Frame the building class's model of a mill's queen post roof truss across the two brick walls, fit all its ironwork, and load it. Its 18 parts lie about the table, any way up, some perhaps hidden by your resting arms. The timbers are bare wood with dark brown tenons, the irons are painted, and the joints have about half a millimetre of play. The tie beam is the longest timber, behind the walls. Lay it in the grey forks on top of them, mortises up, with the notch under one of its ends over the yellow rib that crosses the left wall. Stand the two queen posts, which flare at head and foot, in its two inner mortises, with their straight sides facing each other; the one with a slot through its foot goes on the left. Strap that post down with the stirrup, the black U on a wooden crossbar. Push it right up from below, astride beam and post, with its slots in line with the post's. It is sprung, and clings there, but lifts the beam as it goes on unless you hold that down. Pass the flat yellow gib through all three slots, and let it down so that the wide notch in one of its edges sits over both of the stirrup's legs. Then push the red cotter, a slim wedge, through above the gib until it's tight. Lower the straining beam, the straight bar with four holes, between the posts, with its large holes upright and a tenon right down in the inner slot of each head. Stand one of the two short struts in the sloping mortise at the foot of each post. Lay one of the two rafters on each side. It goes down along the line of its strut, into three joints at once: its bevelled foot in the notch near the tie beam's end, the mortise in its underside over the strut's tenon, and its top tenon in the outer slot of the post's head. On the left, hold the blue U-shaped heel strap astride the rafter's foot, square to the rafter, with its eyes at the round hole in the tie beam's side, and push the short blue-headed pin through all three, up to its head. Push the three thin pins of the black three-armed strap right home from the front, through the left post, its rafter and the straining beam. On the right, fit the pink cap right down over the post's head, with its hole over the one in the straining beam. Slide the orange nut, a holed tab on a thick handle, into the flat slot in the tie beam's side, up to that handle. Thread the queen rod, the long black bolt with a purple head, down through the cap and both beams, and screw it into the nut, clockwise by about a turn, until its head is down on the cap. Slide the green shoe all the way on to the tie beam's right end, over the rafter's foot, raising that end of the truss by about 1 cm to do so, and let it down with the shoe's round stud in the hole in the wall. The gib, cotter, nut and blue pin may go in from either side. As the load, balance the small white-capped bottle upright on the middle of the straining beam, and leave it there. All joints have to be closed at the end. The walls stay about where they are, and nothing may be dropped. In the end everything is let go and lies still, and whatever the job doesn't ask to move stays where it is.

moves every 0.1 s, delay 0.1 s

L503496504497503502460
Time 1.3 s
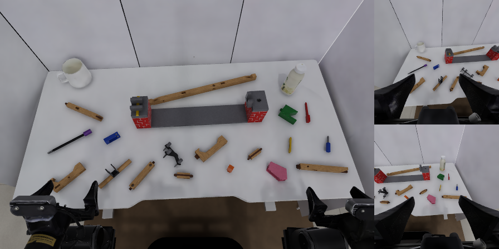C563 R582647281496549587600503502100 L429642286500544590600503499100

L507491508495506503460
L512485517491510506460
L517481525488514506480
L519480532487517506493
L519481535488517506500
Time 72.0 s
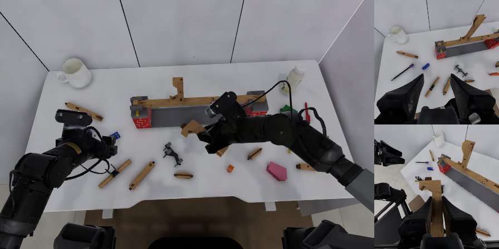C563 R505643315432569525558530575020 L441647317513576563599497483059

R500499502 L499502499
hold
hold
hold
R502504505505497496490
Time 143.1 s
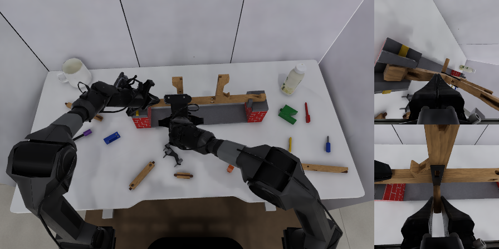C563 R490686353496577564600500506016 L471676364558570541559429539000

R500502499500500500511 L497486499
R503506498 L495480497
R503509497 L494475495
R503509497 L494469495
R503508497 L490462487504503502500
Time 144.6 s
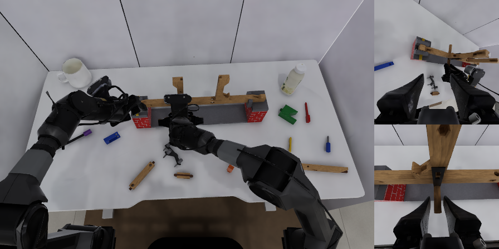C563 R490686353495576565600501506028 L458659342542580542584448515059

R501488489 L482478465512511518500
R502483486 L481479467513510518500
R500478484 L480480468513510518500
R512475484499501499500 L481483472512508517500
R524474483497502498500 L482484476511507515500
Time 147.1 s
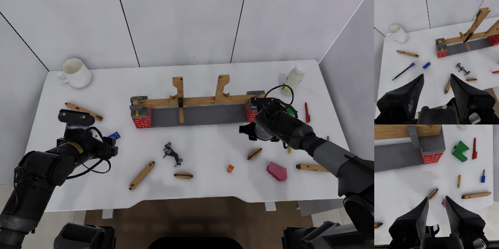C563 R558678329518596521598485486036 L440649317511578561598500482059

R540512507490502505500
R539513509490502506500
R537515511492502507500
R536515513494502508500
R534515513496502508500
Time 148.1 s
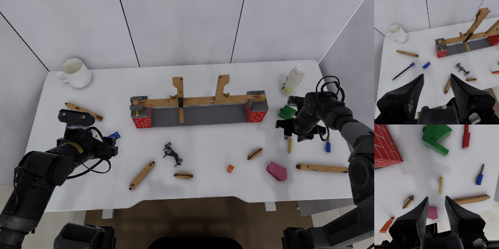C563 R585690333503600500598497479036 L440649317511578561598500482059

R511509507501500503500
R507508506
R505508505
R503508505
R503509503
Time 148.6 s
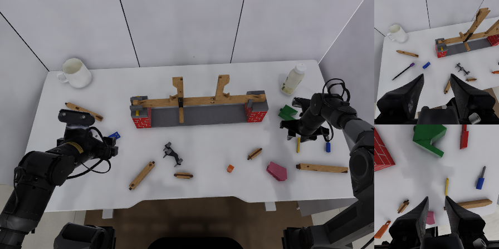C563 R589694334501600500597499478036 L440649317511578561598500482059

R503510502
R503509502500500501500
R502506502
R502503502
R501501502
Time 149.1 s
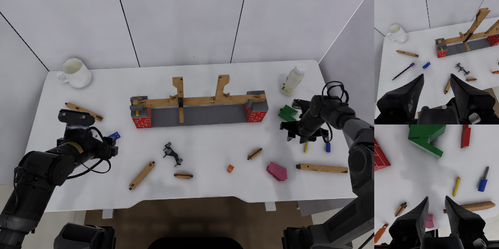C563 R590696334500600499597500477036 L440649317511578561598500482059

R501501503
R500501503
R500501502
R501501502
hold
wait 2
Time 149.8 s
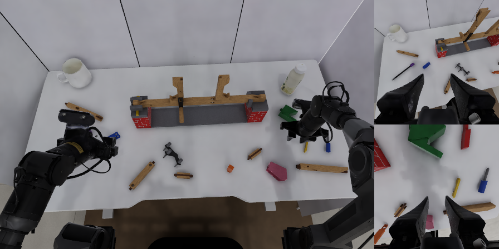C563 R590697334500600500597500478036 L440649317511578561598500482059

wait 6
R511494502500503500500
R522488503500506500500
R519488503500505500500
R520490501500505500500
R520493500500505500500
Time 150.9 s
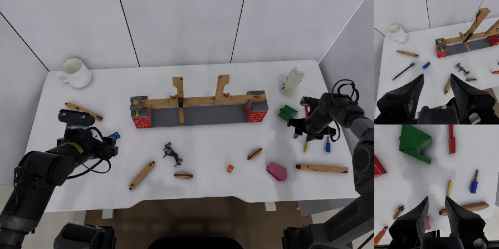C563 R596695336500600501596501473036 L440649317511578561598500482059

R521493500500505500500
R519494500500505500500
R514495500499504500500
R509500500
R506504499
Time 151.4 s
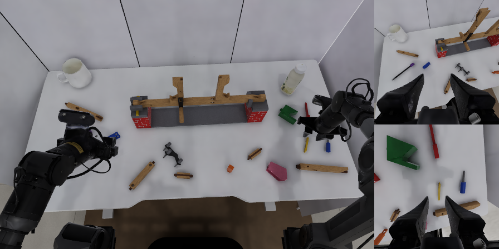C563 R603693336500600502594501466036 L440649317511578561598500482059

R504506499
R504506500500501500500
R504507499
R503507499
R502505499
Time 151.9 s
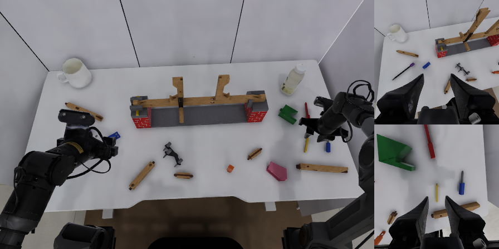C563 R605696335500600501594501465036 L440649317511578561598500482059

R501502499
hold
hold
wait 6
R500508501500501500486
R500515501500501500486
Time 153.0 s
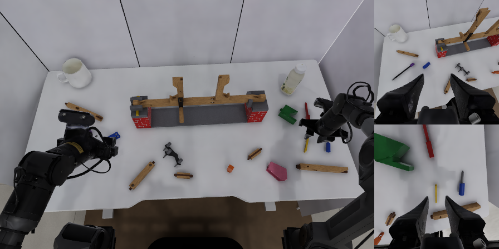C563 R605697335500600501594501465033 L440649317511578561598500482059

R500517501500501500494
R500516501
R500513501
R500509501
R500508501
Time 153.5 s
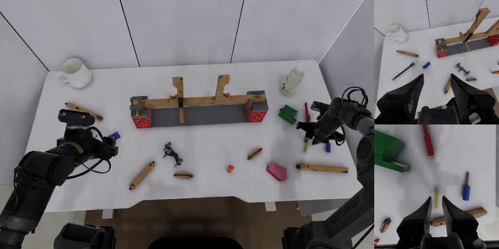C563 R605703335499600501594501465023 L440649317511578561598500482059

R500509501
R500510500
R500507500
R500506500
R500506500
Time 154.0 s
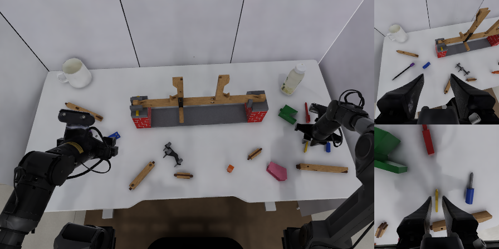C563 R605706335499600501594501465023 L440649317511578561598500482059

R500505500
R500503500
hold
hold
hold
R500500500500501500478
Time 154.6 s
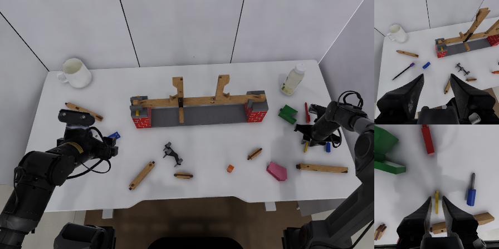C563 R605707335499600501594501465023 L440649317511578561598500482059

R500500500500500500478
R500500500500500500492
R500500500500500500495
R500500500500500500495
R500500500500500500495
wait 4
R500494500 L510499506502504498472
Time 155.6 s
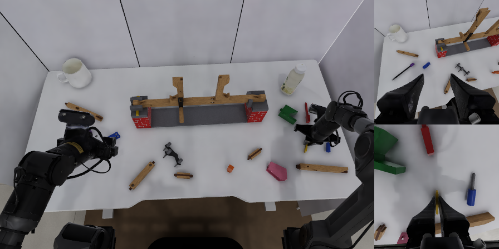C563 R605707335499600501593501464006 L440649317511578561598500482059

R500487500 L521498511504507496472
R492477506501501500495 L532497517506511495486
R483467513503501500495 L538496520508513494500
R479464517504501500495 L537497520508513494500
R472466518505501500495 L539497519508512493500
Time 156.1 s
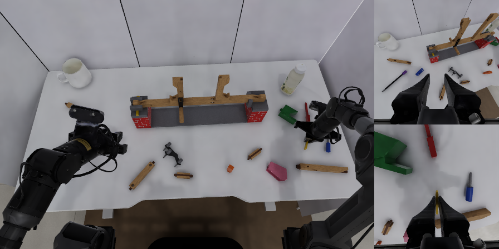C563 R603702337500600502593501463006 L450647321523572565596495471032

R468469517505502501495 L542497517509512493500
R466472517505502501495 L542498516508512493500
R465473516505502501495 L542498515508511493500
R464474515505502501495 L543499513508511493500
R463474514505502502495 L544499513509510493500
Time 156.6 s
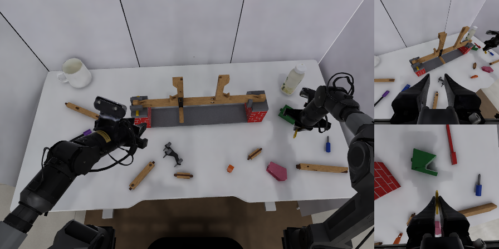C563 R591692344500600508592503461006 L467645327542562566588490454032

R462474512505502502495 L544499511509509493500
R461474510505502502495 L544500510509508493500
R461474509505502503495 L544501509509507493500
R460474507505502503495 L545502508510505493500
R459474505505501503495 L544504506511504494500
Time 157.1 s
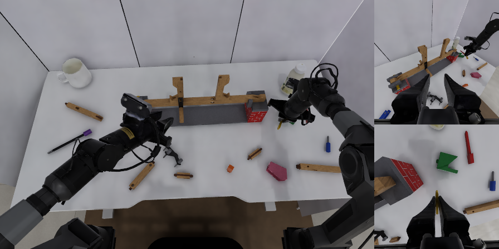C563 R576685349498599514591508459006 L486642331557548567580488441032

R459475504505501504495 L543505505511503494500
R459475502505502504495 L541508503511501496500
R458474501505502505495 L539511501511499499500
R460475499504502504495 L534512501511497500500
R459475498504501505495 L528516499512494503500
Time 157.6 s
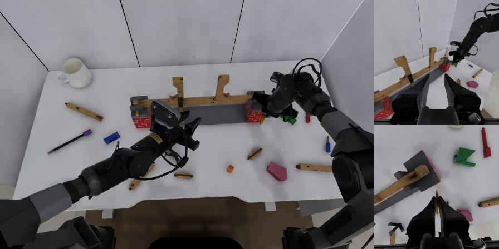C563 R560678350494598519589514457006 L505644331563533570576491436032

R458475495504501505495 L524518497513493505500
R460475494504501505495 L520519495513493507500
R460475492504501506495 L514520494512492508500
R460474491504501506495 L510520493512492509500
R461475490503501506495 L508518493512492510500
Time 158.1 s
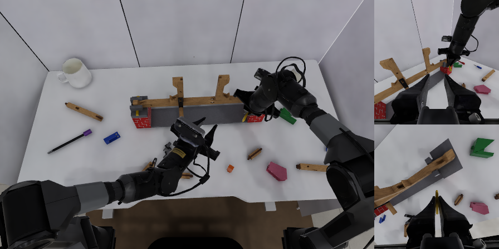C563 R544671349489597523587521456006 L515650328555524580581506442032

R473481493502501504495 L503513496508494507500
R478482493502501504495 L502510497507495507500
R480483492502501504495 L502508498506496506500
R480483492502500504495 L502508497506496506500
R480483492502500504495 L502507498506497506500
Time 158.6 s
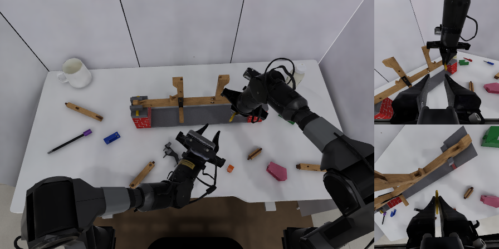C563 R533666346485595526585526455006 L517655326547521586584520449032

R484485494502500503495 L501505498505497504500
R487486495 L501505500504498503500
R489486495 L502505502504498503500
R490486495502499502495 L502505503503499503500
R490487495 L503504503503499503500
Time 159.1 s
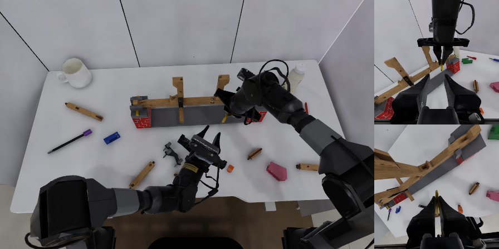C563 R528664344482595526584528454006 L517657326544519588584526453032

R490487496502499502495 L503504502503499503500
R491488496 L502504502503499503500
R494489497 L501503501503499502500
R496490498
R497490499
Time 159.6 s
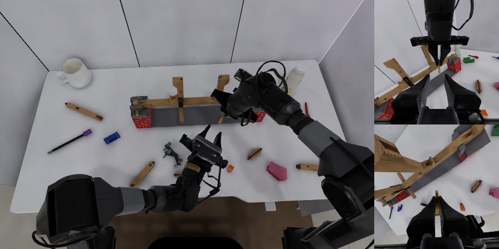C563 R525663343481595527584530454006 L518658327542518589584529454032

R498490499
R498492499
R499495499
R500498500
hold
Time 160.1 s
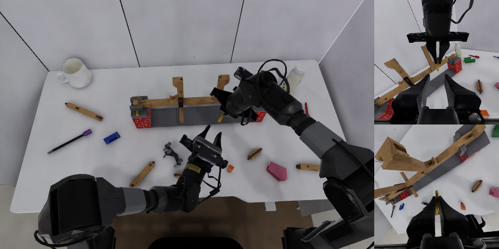C563 R525661343480594528584531455006 L518658327542517589584531455032

hold
hold
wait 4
L504501507500500499488
L508502513500501499488
L508502515500501499494
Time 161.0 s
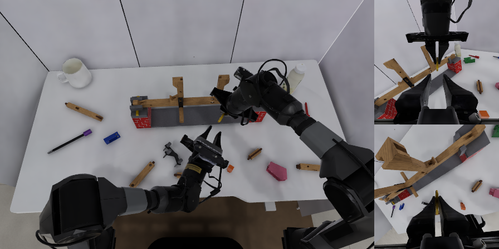C563 R525661343480594528584531455006 L519658328542517589584531455023

L507503515
L506505513
L504505510
L503504509
L503504509
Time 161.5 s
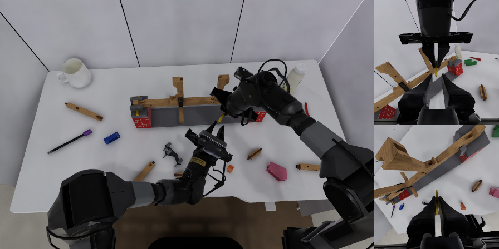C563 R525661343480594528584531455006 L522658332543515589584530455020

L503504510
L503504507
L502504506
L502504506
L501503505
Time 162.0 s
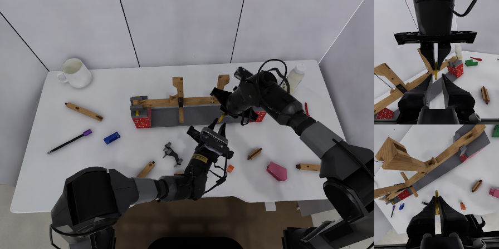C563 R525661343480594528584531455006 L523659334543515589584530455020

L501503504
L500503503
L500503503
L500503502
L500503502
